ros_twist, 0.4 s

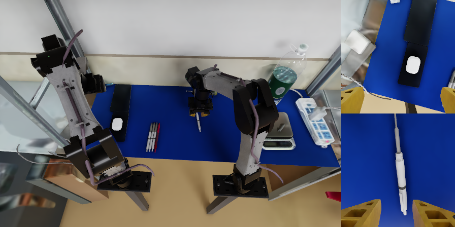R 302 -67 57, -1 0 -100, 3 -100 0, 30. L 241 353 278, 39 10 -91, 26 -97 0, 76. Camera -198 32 828, 54 3 -84, 5 -100 -1

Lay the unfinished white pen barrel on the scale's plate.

right_twist: {linear: {x: -0.002, y: -0.006, z: -0.035}, angular: {x: 0.01, y: 0.01, z: 0.13}}
right_gripper: {position: 0.028}
left_twist: {linear: {x: 0.000, y: 0.000, z: 0.000}, angular: {x: 0.00, y: 0.00, z: 0.00}}
left_gripper: {position: 0.077}
